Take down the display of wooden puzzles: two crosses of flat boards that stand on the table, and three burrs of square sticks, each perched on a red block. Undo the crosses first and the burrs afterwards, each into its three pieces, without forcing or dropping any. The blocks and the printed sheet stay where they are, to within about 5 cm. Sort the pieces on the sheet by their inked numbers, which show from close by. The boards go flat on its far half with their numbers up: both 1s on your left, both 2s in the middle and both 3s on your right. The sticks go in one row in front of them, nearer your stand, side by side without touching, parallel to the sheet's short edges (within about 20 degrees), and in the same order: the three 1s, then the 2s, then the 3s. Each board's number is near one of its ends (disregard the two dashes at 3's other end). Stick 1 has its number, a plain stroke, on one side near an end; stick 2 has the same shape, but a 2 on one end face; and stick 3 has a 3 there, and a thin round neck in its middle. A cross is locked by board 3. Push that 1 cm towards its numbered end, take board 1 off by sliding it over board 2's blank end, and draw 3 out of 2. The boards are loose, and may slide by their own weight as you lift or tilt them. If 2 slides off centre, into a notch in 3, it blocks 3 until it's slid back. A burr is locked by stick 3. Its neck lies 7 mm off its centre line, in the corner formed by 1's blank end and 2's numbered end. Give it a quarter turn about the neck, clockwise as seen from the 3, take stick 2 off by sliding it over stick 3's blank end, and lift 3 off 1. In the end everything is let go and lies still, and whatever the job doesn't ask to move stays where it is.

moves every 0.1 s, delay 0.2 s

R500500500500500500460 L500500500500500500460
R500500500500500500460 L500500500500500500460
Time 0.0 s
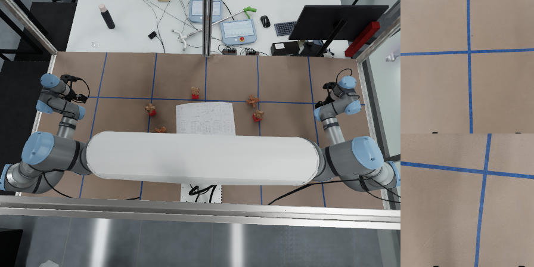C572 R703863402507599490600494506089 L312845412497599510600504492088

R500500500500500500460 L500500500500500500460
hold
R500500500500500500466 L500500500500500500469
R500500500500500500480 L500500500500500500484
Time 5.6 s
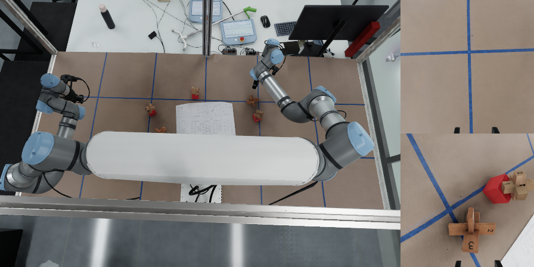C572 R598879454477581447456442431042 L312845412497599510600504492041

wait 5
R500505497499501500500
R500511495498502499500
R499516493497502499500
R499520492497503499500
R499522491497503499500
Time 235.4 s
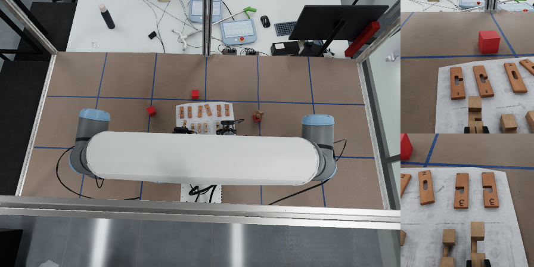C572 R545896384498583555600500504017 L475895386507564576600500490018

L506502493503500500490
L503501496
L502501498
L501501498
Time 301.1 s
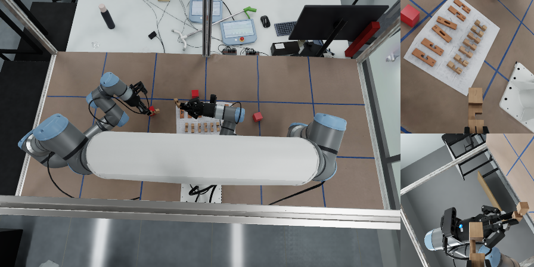C572 R477793381401502516493588452018 L429823383545588481545460420018

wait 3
R500505501500501499490
R501518505502503495490
R503537510504506489490
R508562516507510481490
R516587520510513472490
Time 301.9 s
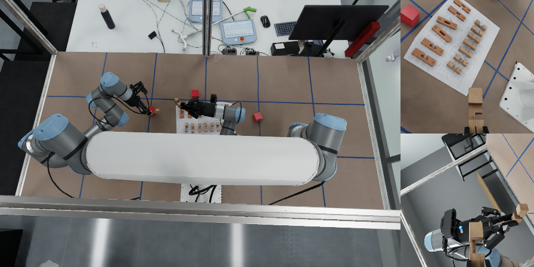C572 R477793381401502517494588452018 L429823383545588481545460420018

R527611522514514464490
R541632522518514455490
R537607516515510463490
R551616513517508458490
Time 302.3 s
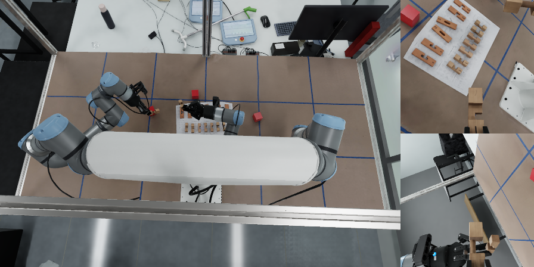C572 R480813386406522528509591458018 L429823383545588481545460420018

R567623509519505452490
R557598506515503461490
R574607503518501453490
R590610499519497448490
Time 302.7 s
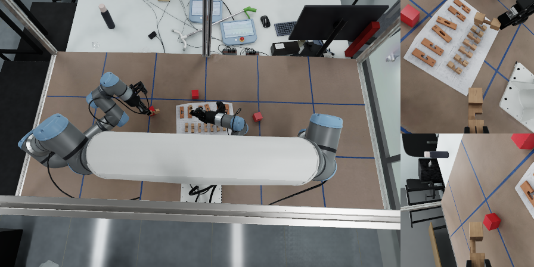C572 R492842390422549539538587468018 L429823383545588481545460420018

R576586498515497457490
R591588495516493452490
R601584493516490449490
R582564493512491459490
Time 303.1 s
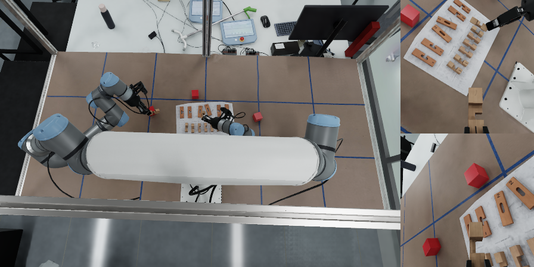C572 R508864390443568546566571477018 L429823383545588481545460420018

R589561492512489456490
R590553491511487457490
R590547491510486457490
R582538491508487461490
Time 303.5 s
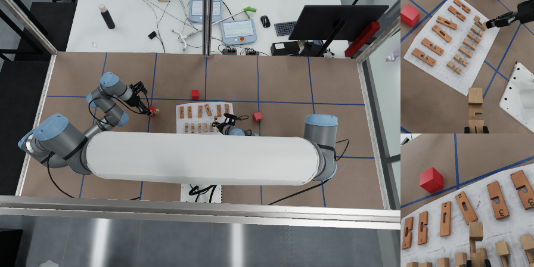C572 R529883388468580551590543488018 L429823383545588481545460420018

R564526493506489470490
R543516495504493480490
R525508496502496488490
R512504498501498494490
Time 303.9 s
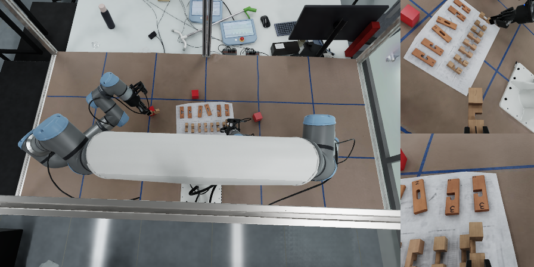C572 R551894385493584554600508501018 L429823383545588481545460420018

R505501498501499497490
R502500499
hold
hold
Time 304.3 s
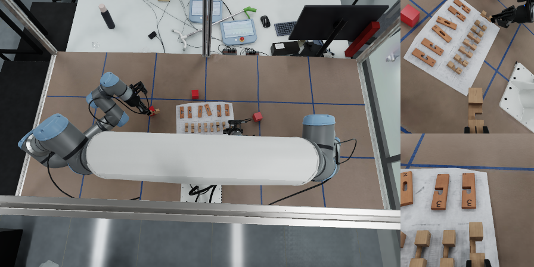C572 R556896385498583555600500504018 L429823383545588481545460420018

L501503501500499501490
L502509503500497503490
L503519507500494506490
L505531511499491509490
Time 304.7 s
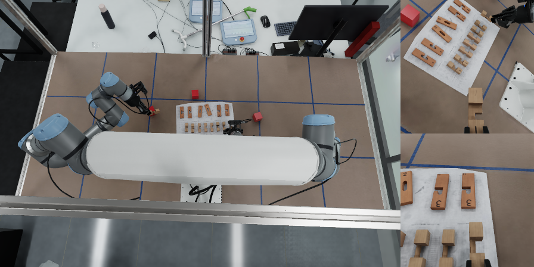C572 R556896384498583556600500504018 L429823383544588482545460420018

L507544515499487512490
L509556518500483515490
L511566520501479517490
L514575521503476519490
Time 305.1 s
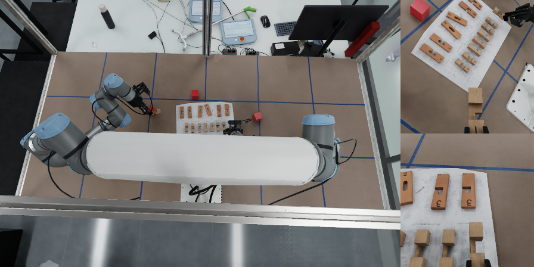C572 R556896384498583556600500504018 L430829386540590484553464423018

L517581521505473520490
L520585519507471520490
L523586517510470520490
L527585513513469518490
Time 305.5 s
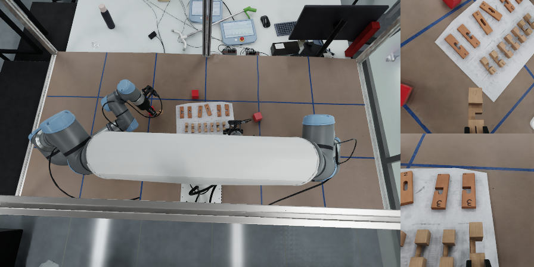C572 R556896384498583556600500504018 L433846391527596493571475435018

L531583509515469517490
L534579504518469514490
L538573499520470511490
L541567493522471508490
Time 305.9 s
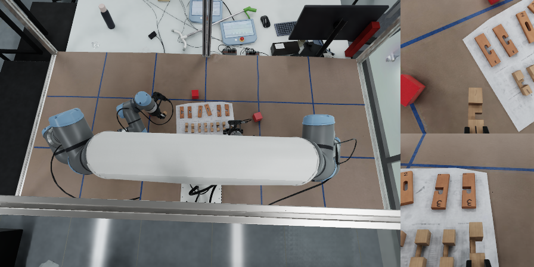C572 R556896384498583556600500504018 L439867394512599508588493454018

L544559488523473504490
L546551483523476501490
L547543479523478498490
L547535476522481496490
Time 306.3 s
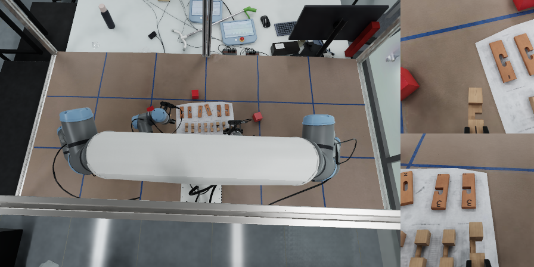C572 R556896384498583556600500504018 L449884393500596527597506477018

L545528474521483495490
L542521473519486494490
L537516475516489493490
L530511478513491494490
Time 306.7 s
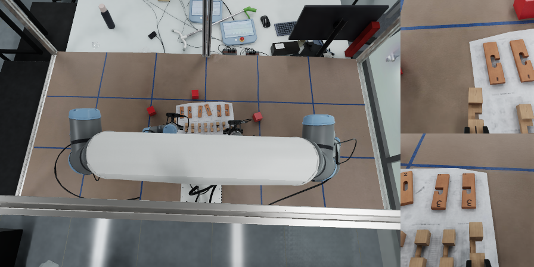C572 R556896384498583556600500504018 L459893387497590544600506495018

L522507483509494495490
L515504489506496497490
L509502493503498498490
L505501496
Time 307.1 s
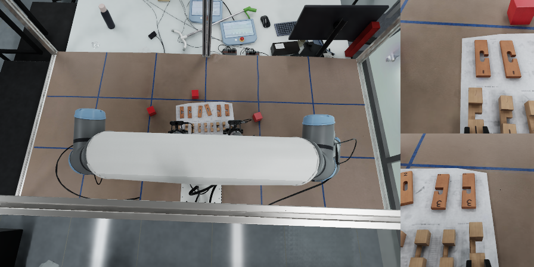C572 R556896384498583556600500504018 L466896382498584553600501504018

L503501498
L502501499
hold
hold
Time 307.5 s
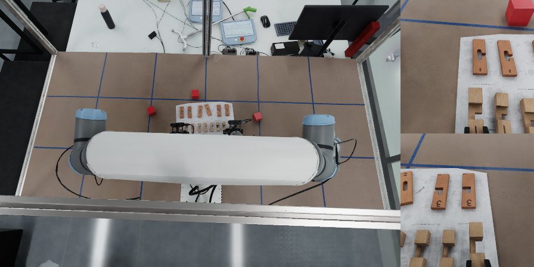C572 R556896384498583556600500504018 L468896381498583555600499505018

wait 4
R500506499 L499506500
R500512499 L498512500499499501490
R500517500500501500490 L498517500
R499519499 L498519501499499502490
R499518500 L498518501
R499517500 L499517501
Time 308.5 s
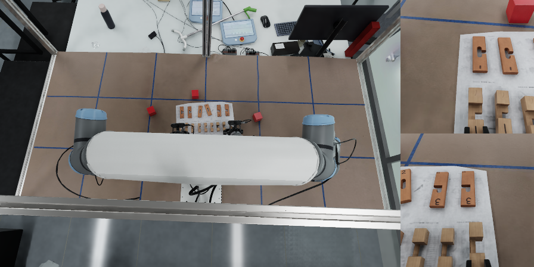C572 R556898384498583556600500504018 L468899381497584555600500505018

R499513500 L499513501
R499510499 L499509501
R499506499 L499506501
R500503499 L500503501
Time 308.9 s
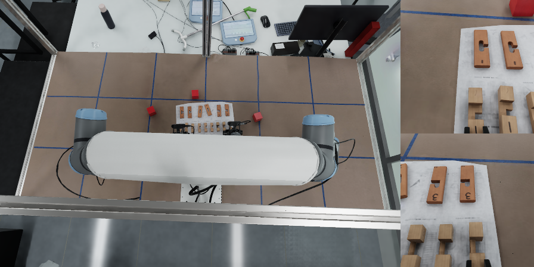C572 R556902385499583556600500503018 L468903381496584554600501506018

R500501499500500501514 L500501500500500500514
R500500499500500501512 L500500500500500500510
R500500500500500501512 L500499500500500500510
R500499500500500500512 L500499500500500500510
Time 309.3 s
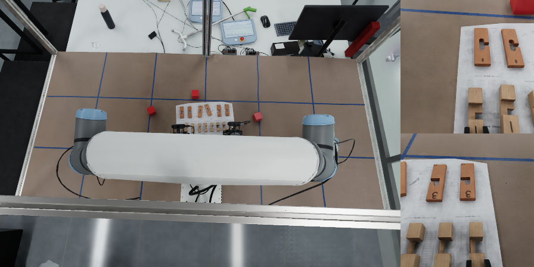C572 R556903384498583556600500503018 L468904381496584554600501506018

R500496500500500500507 L500495500
R500492500 L500491500
R500484500 L500483500
R500477500 L499477500
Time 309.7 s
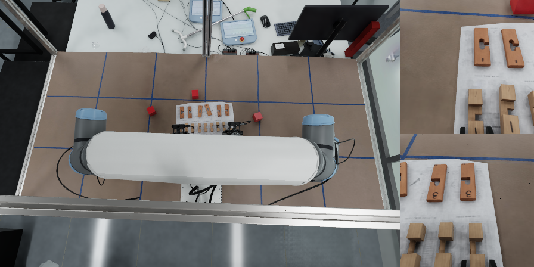C572 R556903384498583556600501503029 L468904381496584554600501506028

R500470501 L499470501
R500464501 L499465501
R500453501 L499454501
R500444501 L499445501
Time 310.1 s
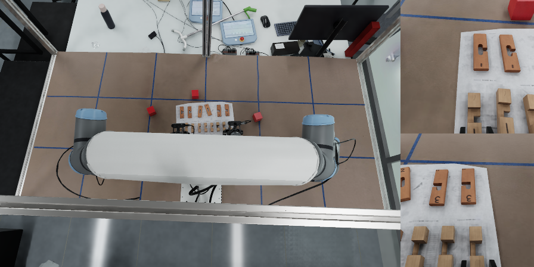C572 R556898384498583556600501503029 L468899381496584554600501506028

R501438501 L499439500
R501436501 L499437500
R501451501 L499451500
R501466501 L499466500
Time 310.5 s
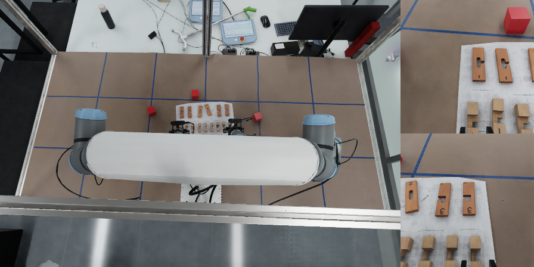C572 R556886384498583556600501503029 L468887381496584554600501506028

R501480501 L499480500
R501490501 L499490501
R501495500 L500495501
L500497501
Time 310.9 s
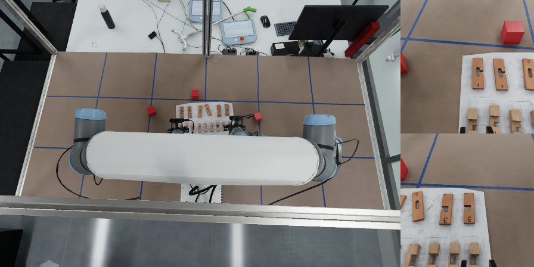C572 R556876384498583556600501503029 L468878381496584554600501506028

R500502500
R500504500
R500504500
R500504500
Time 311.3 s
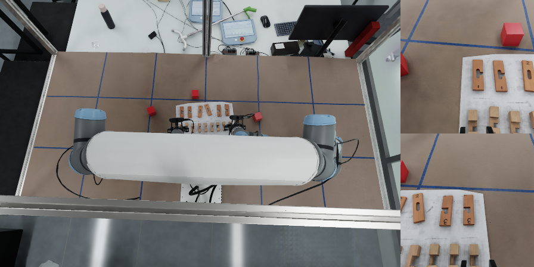C572 R556875384498583556600500503029 L468876381496584554600501506028

R499503500
hold
hold
hold
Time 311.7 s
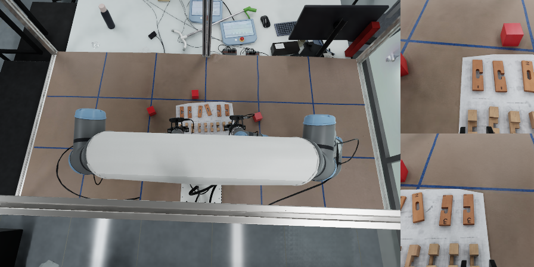C572 R556876384498583556600500503029 L468876381496584554600501506028

hold
hold
hold
hold
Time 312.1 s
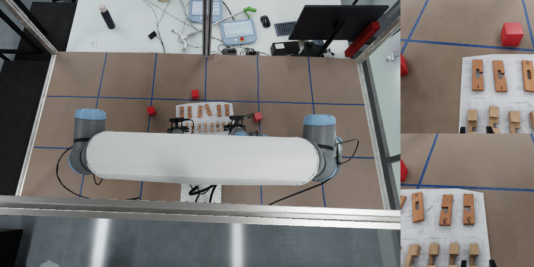C572 R556876384498583556600500503029 L468876381496584554600501506028

hold
hold
hold
hold
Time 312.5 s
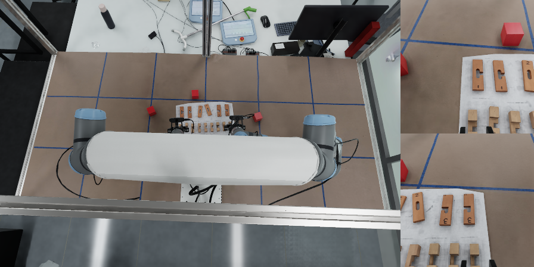C572 R556876384498583556600500503029 L468877381496584554600501506028

hold
hold
hold
hold
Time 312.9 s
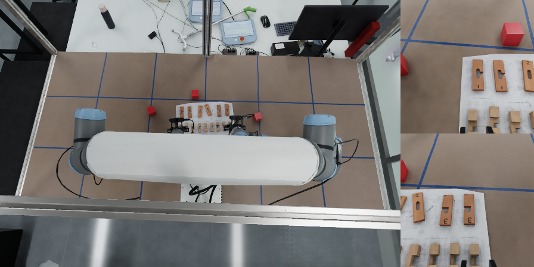C572 R556876384498583556600500503029 L468877381496584554600501506028

done
